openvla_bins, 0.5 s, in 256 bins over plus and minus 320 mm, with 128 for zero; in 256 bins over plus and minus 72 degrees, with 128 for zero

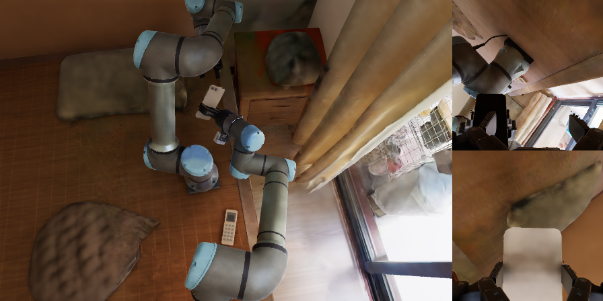R -70 -172 1178, -52 -45 72, -76 -15 -64, 72. L -66 -311 1271, 16 99 2, 69 -13 71, 88. Camera 1284, 0 -36 -93

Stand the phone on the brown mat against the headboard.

121 121 168 149 123 123 90 126 140 131 125 131 129 255
